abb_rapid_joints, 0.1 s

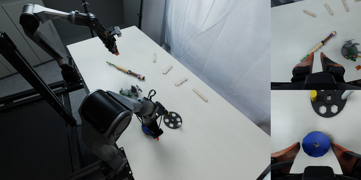R joints 18 91 -31 -3 29 19, 227 -238 30, 14 0 -99, -1 -100 0, 98. L joints -5 75 -50 -2 45 2, 292 228 172, 42 -9 -90, -24 -97 -1, 18. Camera 14 -423 688, 33 51 -79, 84 -54 1
T_ROB_R: MoveAbsJ [17.6,90.5,-31.2,-2.5,28.7,19.4], vmax, fine, tool0;
T_ROB_R: g_MoveTo 98.2;
T_ROB_L: MoveAbsJ [-5.3,75.5,-50.1,-1.6,45.0,1.6], vmax, fine, tool0;
T_ROB_L: g_MoveTo 18.1;

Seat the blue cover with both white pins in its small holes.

T_ROB_R: g_MoveTo 94.7;
T_ROB_L: g_MoveTo 17.5;
